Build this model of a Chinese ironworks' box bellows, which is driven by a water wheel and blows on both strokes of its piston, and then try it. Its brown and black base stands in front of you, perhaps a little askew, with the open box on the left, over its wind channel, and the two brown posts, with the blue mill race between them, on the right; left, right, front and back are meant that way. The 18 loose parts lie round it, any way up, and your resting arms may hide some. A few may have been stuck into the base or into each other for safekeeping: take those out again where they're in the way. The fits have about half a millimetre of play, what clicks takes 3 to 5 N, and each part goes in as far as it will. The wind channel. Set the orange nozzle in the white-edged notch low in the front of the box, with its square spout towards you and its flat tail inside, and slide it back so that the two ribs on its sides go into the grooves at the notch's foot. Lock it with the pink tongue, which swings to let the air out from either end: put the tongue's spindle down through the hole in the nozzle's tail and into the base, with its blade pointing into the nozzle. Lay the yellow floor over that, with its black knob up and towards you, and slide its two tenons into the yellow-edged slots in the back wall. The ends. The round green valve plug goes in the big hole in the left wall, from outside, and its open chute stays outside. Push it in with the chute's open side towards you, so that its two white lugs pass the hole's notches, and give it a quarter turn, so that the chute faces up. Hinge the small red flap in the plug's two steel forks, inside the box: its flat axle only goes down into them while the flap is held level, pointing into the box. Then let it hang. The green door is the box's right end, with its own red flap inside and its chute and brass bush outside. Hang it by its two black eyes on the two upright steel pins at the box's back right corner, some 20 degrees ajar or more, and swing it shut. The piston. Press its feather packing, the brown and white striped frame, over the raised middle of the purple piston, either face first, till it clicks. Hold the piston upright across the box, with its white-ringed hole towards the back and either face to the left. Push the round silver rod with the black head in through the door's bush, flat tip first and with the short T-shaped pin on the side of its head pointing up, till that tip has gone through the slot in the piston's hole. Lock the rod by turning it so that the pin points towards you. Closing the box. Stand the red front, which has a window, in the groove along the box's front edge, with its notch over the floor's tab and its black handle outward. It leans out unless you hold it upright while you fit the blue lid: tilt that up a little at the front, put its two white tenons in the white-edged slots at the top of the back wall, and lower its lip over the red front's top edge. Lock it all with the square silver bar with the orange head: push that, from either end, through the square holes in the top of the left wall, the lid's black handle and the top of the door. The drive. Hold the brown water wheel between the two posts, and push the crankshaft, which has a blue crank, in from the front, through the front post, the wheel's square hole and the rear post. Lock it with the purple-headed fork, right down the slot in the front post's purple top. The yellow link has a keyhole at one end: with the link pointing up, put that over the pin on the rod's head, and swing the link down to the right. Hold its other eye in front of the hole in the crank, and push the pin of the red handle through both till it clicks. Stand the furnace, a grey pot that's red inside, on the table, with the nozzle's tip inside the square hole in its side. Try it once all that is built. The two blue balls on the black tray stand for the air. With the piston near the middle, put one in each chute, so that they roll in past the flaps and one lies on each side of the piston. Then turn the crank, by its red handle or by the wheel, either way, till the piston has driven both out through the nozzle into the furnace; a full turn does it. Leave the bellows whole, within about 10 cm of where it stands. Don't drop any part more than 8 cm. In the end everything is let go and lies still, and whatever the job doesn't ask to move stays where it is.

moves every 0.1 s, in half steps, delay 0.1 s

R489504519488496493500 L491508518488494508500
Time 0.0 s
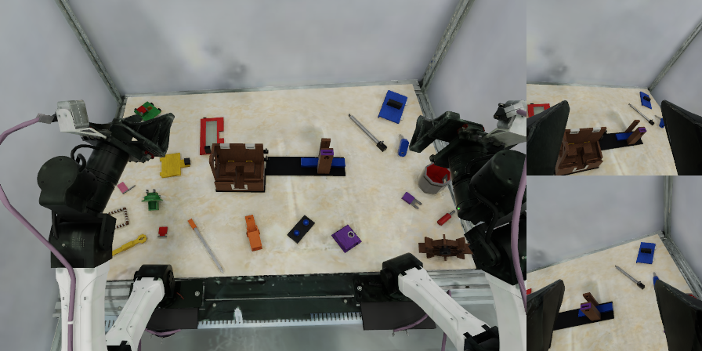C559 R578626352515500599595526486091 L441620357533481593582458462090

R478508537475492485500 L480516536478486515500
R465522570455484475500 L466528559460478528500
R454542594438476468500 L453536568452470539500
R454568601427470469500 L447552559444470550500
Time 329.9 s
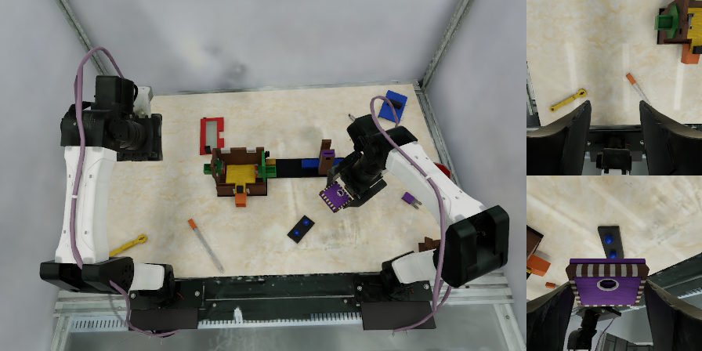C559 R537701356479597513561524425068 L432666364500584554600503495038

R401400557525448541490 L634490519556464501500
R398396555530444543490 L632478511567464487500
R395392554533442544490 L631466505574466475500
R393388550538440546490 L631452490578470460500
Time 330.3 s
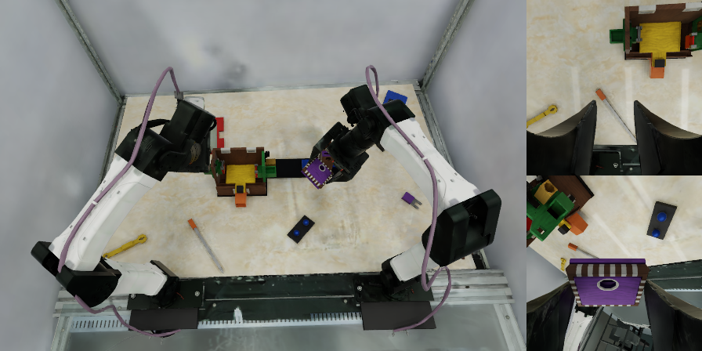C559 R524685366458589519569545443068 L458669362499570572600505497035

R391382546543438548490 L631442476579474448500
R391382533549434550490 L624434457575480434500
R390376525554432551490 L618428445570484424500
R394384492553436550490 L599426438561486415500
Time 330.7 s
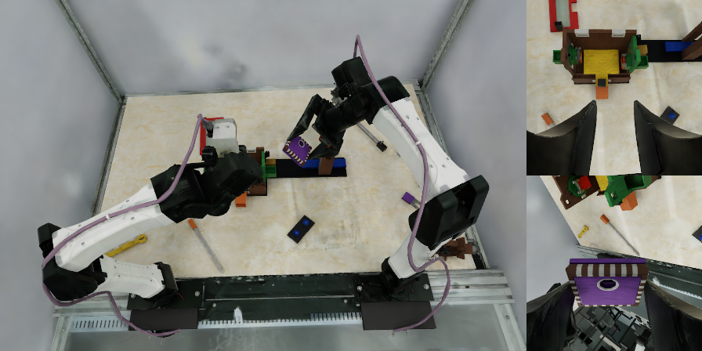C559 R510668373436574520569567472068 L481665351514542590598484492035

R399390462551442546490 L586424435552490410500
R424424441539458534490 L557430475540488423500
R448440439530472525490 L536434509530488434500
R473452453525484519490 L518442551520486455500
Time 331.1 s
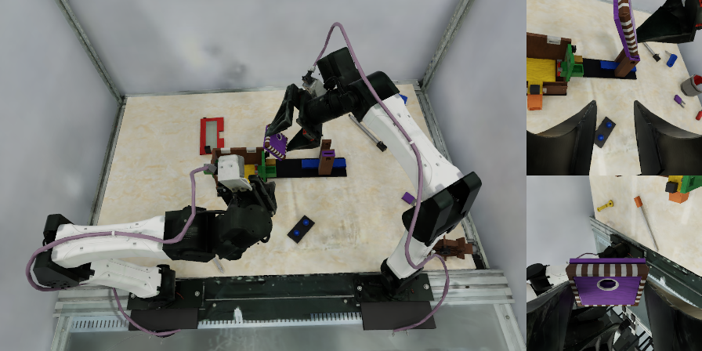C559 R498659366423562513562578496068 L494660342528516595587454482035

R485462469519490515490 L511454573515488472500
R488472488515494513490 L507466559510492484500
R487484500512496510490 L511482532506500495500
R487488502512496510490 L519498506
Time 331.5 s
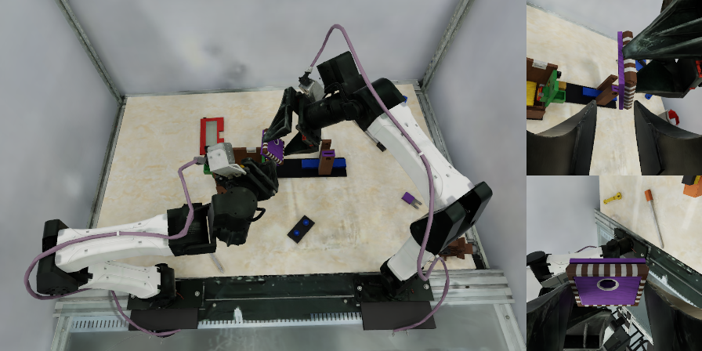C559 R497655362421559514560580501068 L493653352521507597581443486035

R487486502512496510490 L516506501500504504500
R487486502512496510490 L513510500498504505500
R489482501512496510490 L513512500499502507500
R489482501512496510490 L509510500498502505500
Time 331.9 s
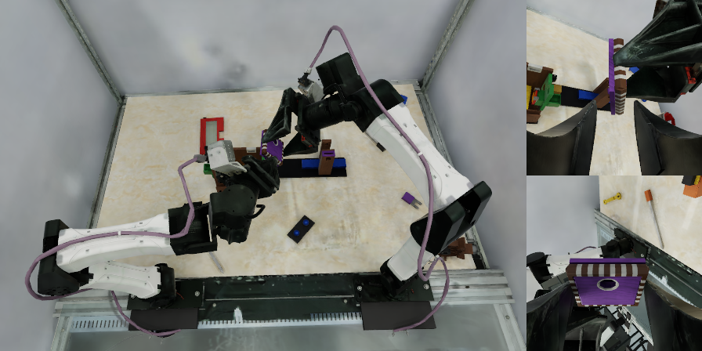C559 R497656362420559514559580502068 L495654352523506597581443485035

R494482501509496509490 L504504500
R496488500505498506490
R497494499
R498500501
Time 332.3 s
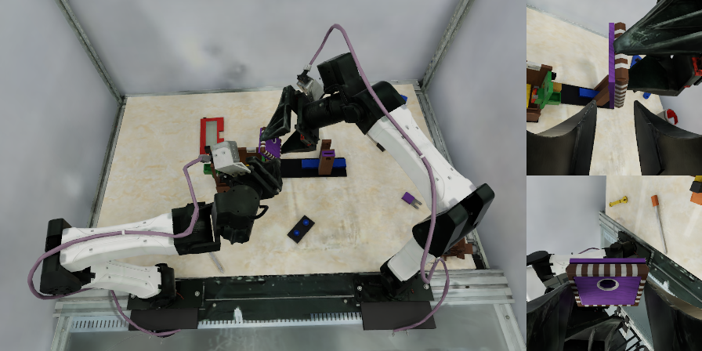C559 R496653362418555516556583506068 L496655352523507597582444484035

L498496501
L500494500
L500494500
L500494500
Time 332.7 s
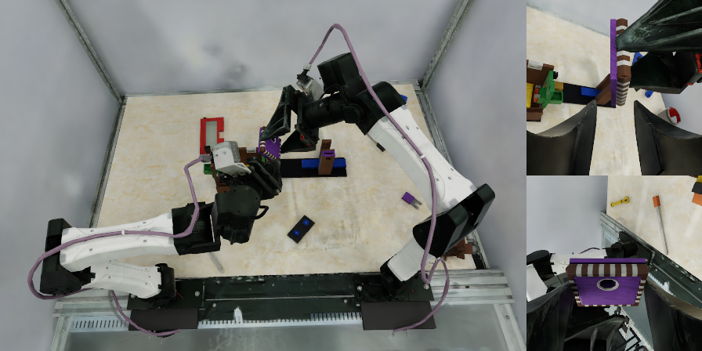C559 R496653362418554516556583506068 L496655351524508597582445484035

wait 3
L502496513
L503494525
L503496525
L507496528
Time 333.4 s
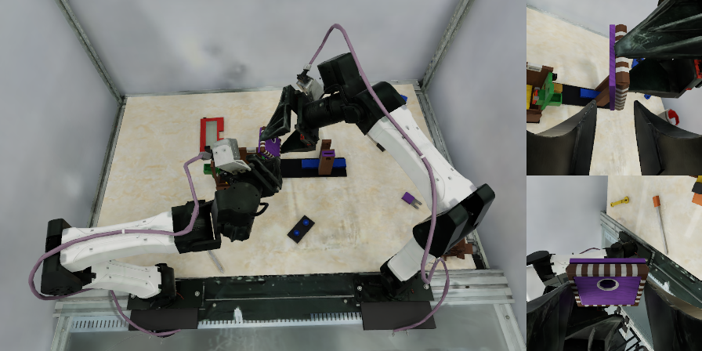C559 R496653362418554516556583506068 L495654354522508597582445486035

L510496524
L510492524
L507492519
L506490517
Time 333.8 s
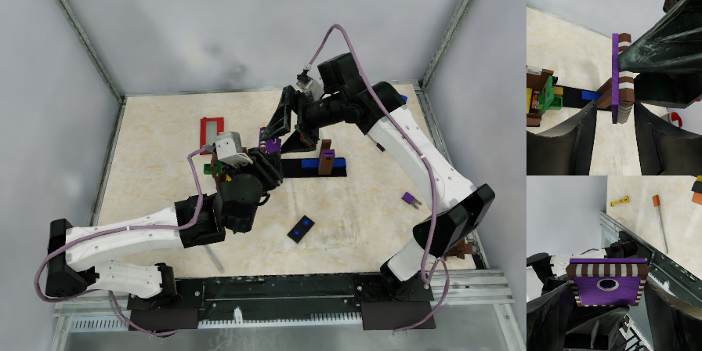C559 R496654362418555515556583506068 L496655357523509597582445486035

L507488519
L506488517
L505488515
L504490513
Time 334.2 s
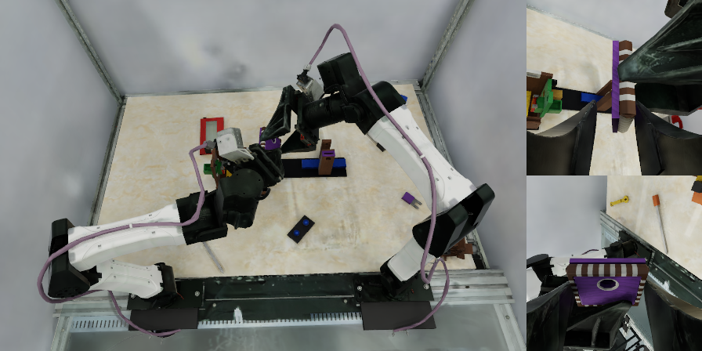C559 R496654362418555515556583505068 L497656359523509597582445486035

L504490513504502498495
L504490513504500498495
L504490509
L502488508
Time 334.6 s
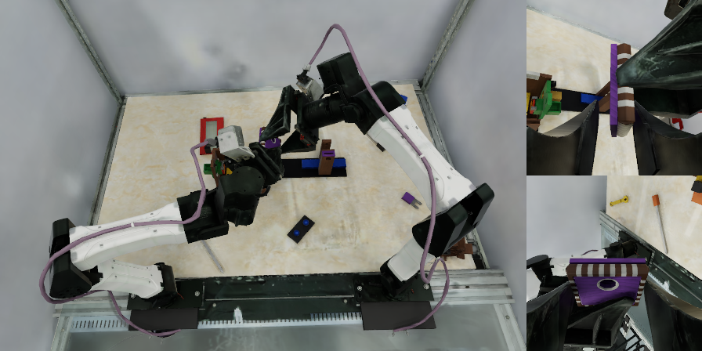C559 R496654362418555515556583505068 L497656360523510597583445486031

L501488506
L499486507
L500488504
L500492504
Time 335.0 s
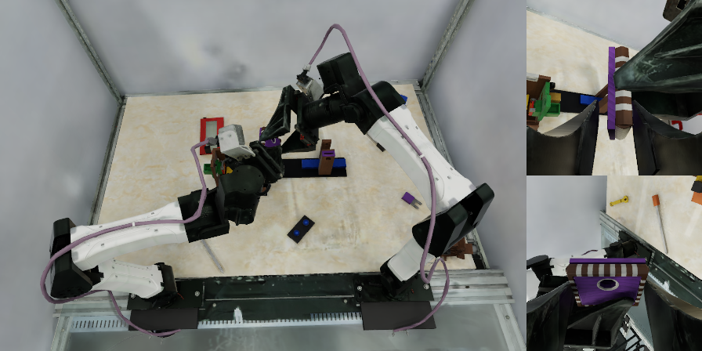C559 R496654362418555515556583505068 L497655361523508597582445485031

L501496502
hold
hold
hold
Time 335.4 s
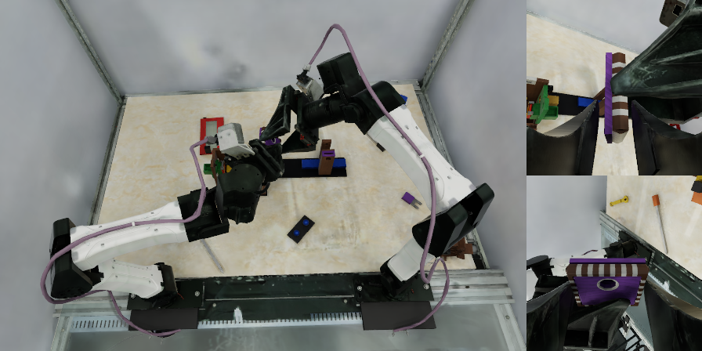C559 R496654362418555515556583505068 L497654361523507597582444485031

hold
L502506499500500500495
L503510496500500500495
L503510496
L503512496
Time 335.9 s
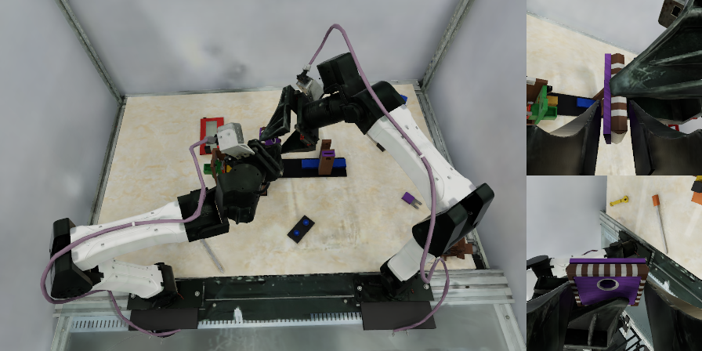C559 R496654362418555515556583505068 L498653361523507597581444485026

L503514496499500503493
L503516496499502503493
L503516496497502504495
L503516496
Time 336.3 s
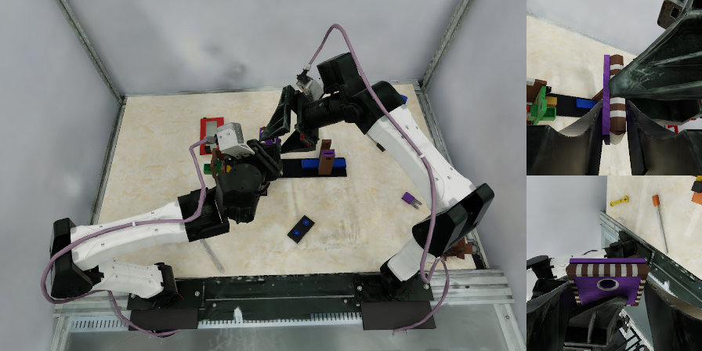C559 R496654362418555515556583505068 L498653361523507597581444485020

L503514496
L503514496
L501514497499500503492
L501514497499500503492
L499512498499500503495
L499508498
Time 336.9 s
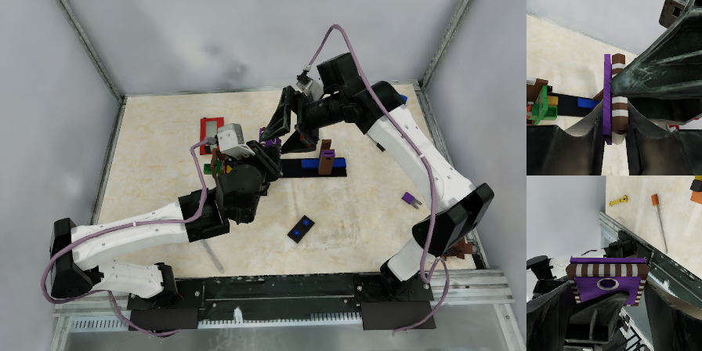C559 R496654362418556515557582505068 L498654361523507597581444485017

L499506498
L500506500
L499506498499500503484
L499506498
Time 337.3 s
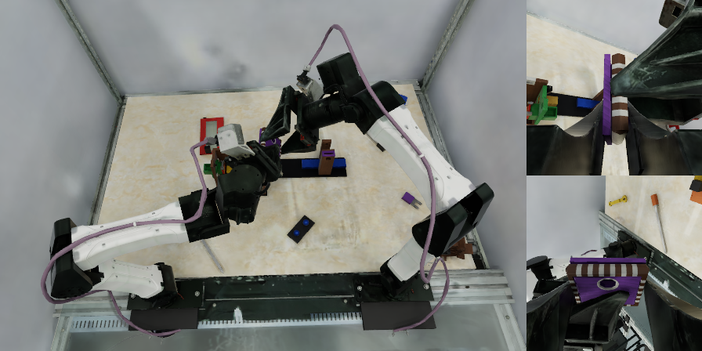C559 R496654362418556515557582505068 L498654361523507597581444485016

L499506498
L499506498
L499506498
L500506500
L500506500
L500506500
L500506500
L500506500
L500504500
L500504500
L500504500
L500504500
L500504500
L500504500
L500504500
L500504500
R500498500501498502522 L500504500
R500498500501498502522 L499504498
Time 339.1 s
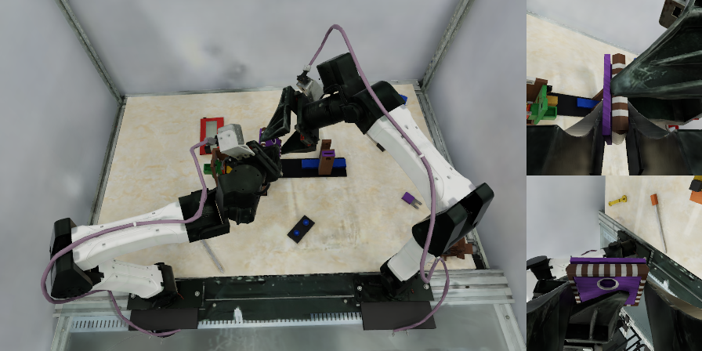C559 R496654362418556515557582505068 L498654361523507597581444485016

R500498500501498502521 L500504500
R504504498 L500490500
R503504496 L500488500
R501504497 L500488500
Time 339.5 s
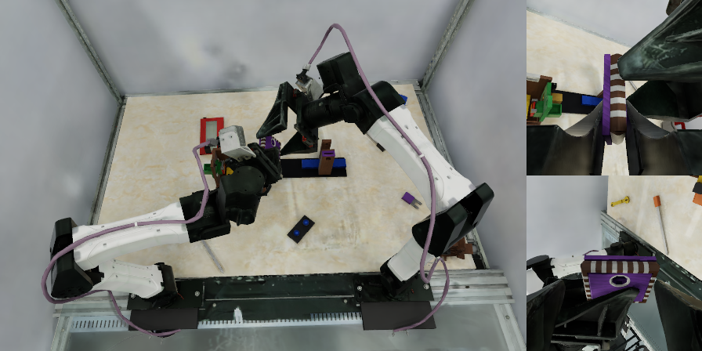C559 R495653362417554515556583506090 L497657361523509597583446486016

R501504497 L500488500
R520492495 L500488500
R536482491 L500488500
R548472485 L500488500
R560466482 L501488502
R549482478496500493500 L501486502
R534498474494500492500 L501486502
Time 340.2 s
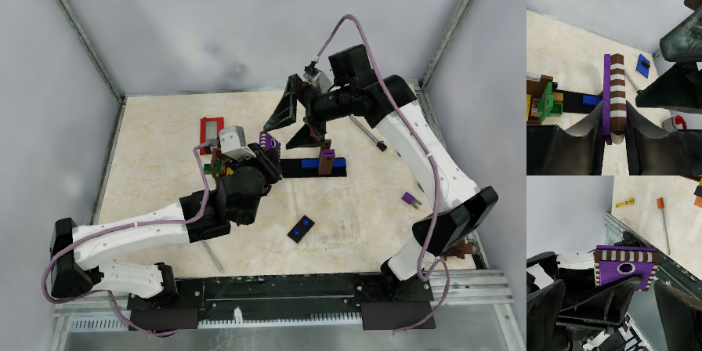C559 R501647364416551517553584508090 L497657361523509597583447486016

R521508474493498490500 L501486502
R516512479493500490500 L501486502
R516512483493500490500 L501486502
R514512484494502492500 L501486502
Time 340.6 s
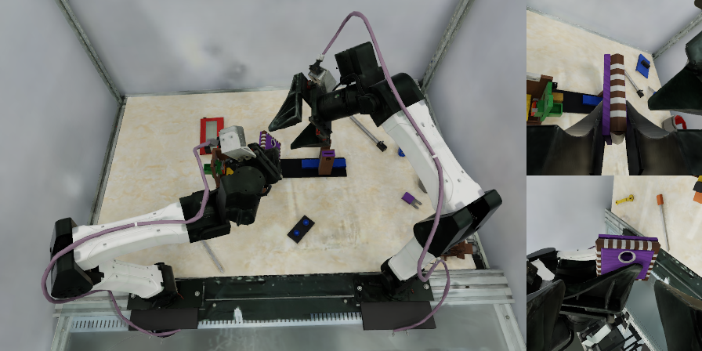C559 R502647362416552515554584508090 L497657361523509597583446486016

R512510488495502494500 L501488502
R510508493497502495500 L500490500
R507508496 L500492500
R505508502 L500494500
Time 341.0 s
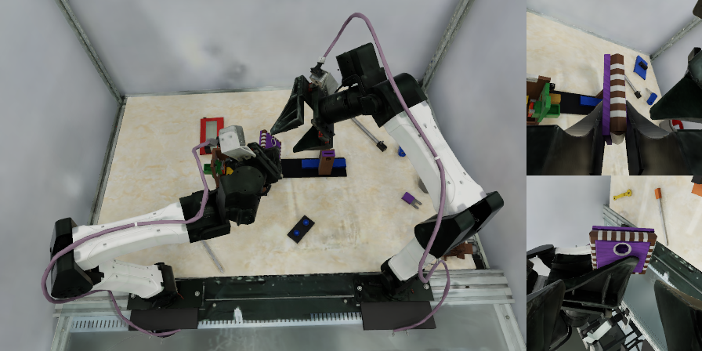C559 R503647360417554514555583507090 L498656361523508597582445485016

R503506505 L498494501
R501506506 L498494501
R501504506 L498496501
R500504504 L498496501
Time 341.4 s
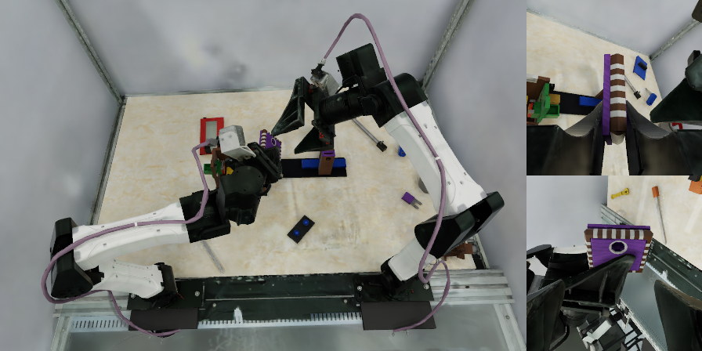C559 R504648360418555514556583506090 L498656361523508597582445485016

R500502504 L500496500
L500496500
hold
hold
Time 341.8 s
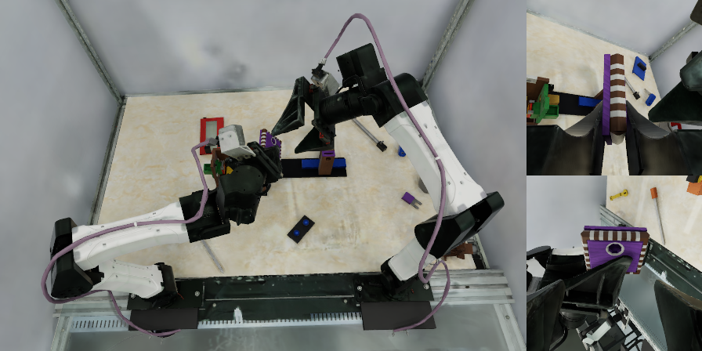C559 R504648360418555515556582506090 L498655361523508597582445485016

hold
hold
R509518527508500498460
R521534552515502495460
R540558587529502490462
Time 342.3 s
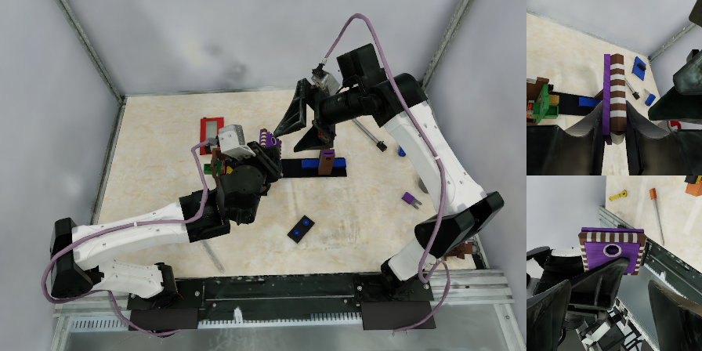C559 R505650362418556516557582507051 L498655361523508597582445485016

R554572610538502486488
R562588623543498483492 L511508522494504516490
R570596629544496481500 L521512543491508531490
R576602623545496478500 L530532574480516554490
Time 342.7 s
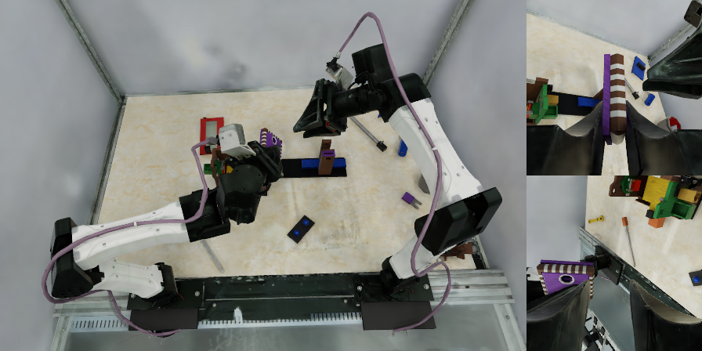C559 R516661378423557528563576517039 L499653363524508597583446484016

R582600618546494475500 L528562598471522572490
R589598610545494474500 L516596606458530583490
R593594608547492473500 L503616601448536585490
R600600600543492470500 L479632588437540580490
